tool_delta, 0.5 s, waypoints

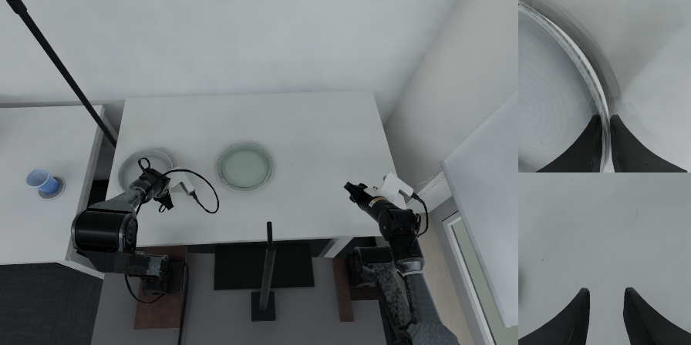R 287 799 366, -9 74 67, 82 44 -37, 23. L -319 925 420, -25 92 29, 56 39 -73, 5. Camera 952, 1 88 47, 100 -1 0

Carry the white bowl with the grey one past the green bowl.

R499500500500500499502 L502482465501501500495
